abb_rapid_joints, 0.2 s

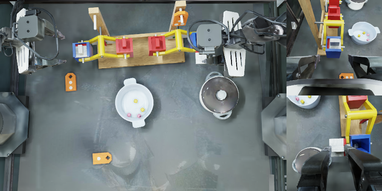R joints -43 -14 29 24 55 -55, 184 -164 186, -2 47 -88, 100 5 1, 23. L joints 61 -22 43 134 -53 -102, 199 221 184, 5 -68 -73, -99 -10 2, 59. Camera -2 -9 857, 12 1 -99, 1 -100 -1
T_ROB_R: MoveAbsJ [-43.3,-13.6,28.7,24.1,55.2,-55.3], vmax, fine, tool0;
T_ROB_R: g_MoveTo 23.1;
T_ROB_L: MoveAbsJ [61.0,-22.5,43.2,134.4,-53.0,-101.9], vmax, fine, tool0;
T_ROB_L: g_MoveTo 58.7;

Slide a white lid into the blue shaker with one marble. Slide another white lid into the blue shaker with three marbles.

T_ROB_R: MoveAbsJ [-44.1,-12.2,27.7,24.8,55.9,-56.4], vmax, fine, tool0;
T_ROB_R: g_MoveTo 0.0;
T_ROB_L: MoveAbsJ [60.6,-22.8,42.3,133.4,-52.9,-101.3], vmax, fine, tool0;
T_ROB_L: g_MoveTo 58.9;
